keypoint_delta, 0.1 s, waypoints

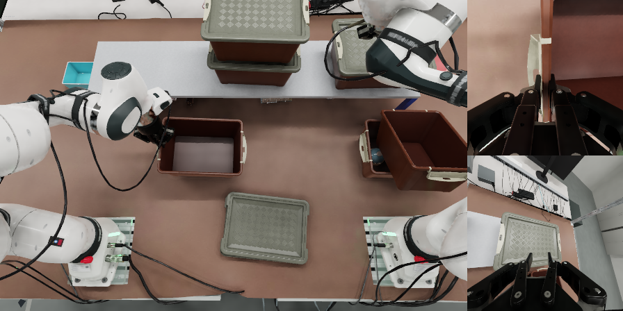R 399 604 555, 48 77 41, 85 -53 -1, 39. L -269 880 345, 4 99 -14, 100 -4 -3, 11. Camera 1036, -2 95 32, 100 3 0

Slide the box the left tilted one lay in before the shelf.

R501500500495502500502497501 L578500512493500497515500495
